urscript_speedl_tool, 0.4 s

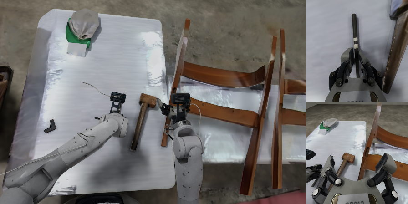R 244 748 410, -15 24 96, 99 1 15, 126. L 20 928 372, 7 86 51, 99 0 -13, 11. Camera 951, 19 88 44, 98 -21 0

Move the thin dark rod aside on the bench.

speedl(in_tool([0.000, 0.000, 0.000, 0.00, 0.00, 0.00]), a=5) # right
rq_move(0) # right
speedl(in_tool([0.030, -0.001, -0.047, 0.00, 0.00, 0.00]), a=5) # left
rq_move(254) # left
